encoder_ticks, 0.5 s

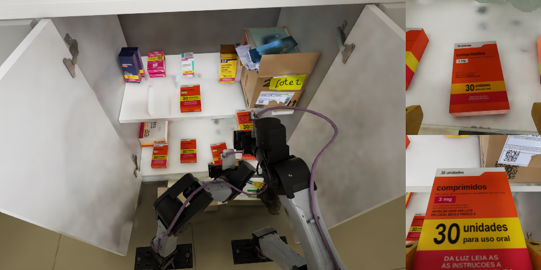R joints 14 59 80 -53 12 7, 290 -142 375, 86 0 -52, 1 -100 2, 77. L joints -53 107 53 5 -47 -39, 341 -80 77, 86 7 -51, 8 -100 -2, 93. Camera -97 34 938, 57 -3 -82, -7 -100 -1
2213,2716,2955,1447,2190,2123,77,1441,3268,2648,2110,1513,1604,93

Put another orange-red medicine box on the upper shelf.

2213,2716,2955,1447,2190,2123,74,1440,3288,2647,2120,1505,1599,94
